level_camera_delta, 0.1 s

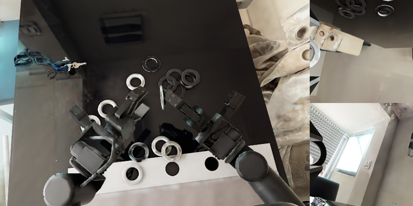R 40 646 248, -77 -32 54, -5 89 45, 42. L -28 650 243, 62 15 77, -3 -98 21, 79. Camera 843, 0 94 33, 100 0 0

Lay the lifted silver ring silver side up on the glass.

R500499500500500500488 L507499501500500500501
